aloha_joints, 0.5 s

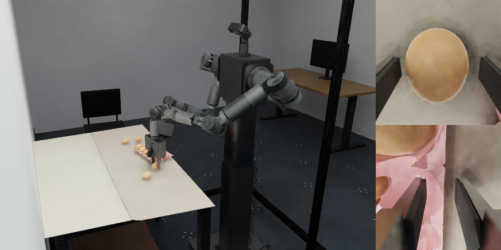R joints 109 -101 -78 -99 7 98 63, 452 -216 24, 35 28 -89, -87 -26 -42, 19. L joints -136 -112 149 -47 -28 90 -73, 533 31 28, 0 0 -100, 26 -96 0, 53. Camera 946 1676 876, -32 -88 -34, -94 34 0
[-2.366, -1.963, 2.600, -0.828, -0.495, 1.571, -1.272, 0.67, 1.905, -1.754, -1.358, -1.724, 0.114, 1.707, 1.095, 0.24]

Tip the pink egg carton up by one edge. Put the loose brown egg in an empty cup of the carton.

[-2.365, -1.963, 2.601, -0.828, -0.495, 1.571, -1.272, 0.39, 1.904, -1.732, -1.390, -1.723, 0.139, 1.706, 1.136, 0.00]
